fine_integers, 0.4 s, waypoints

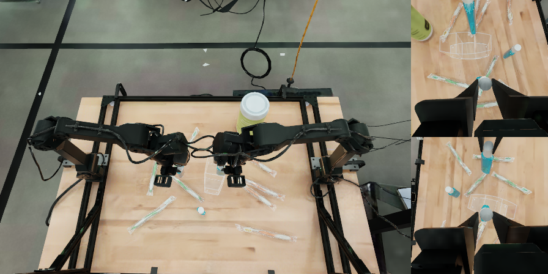R -17 -53 199, -2 39 -92, 100 9 2, 22. L -16 103 174, -6 -37 -93, -98 17 -1, 22. Camera -294 -10 1035, 42 2 -91, 2 -100 -2
-1698,-5322,19866,-19070,-20853,-4119,2221,-1629,10294,17384,18159,-21711,3647,2238

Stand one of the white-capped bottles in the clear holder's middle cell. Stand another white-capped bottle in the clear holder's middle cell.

178,-4336,19198,-19656,-20386,-4237,0,1757,10745,18990,21541,-18413,4580,0
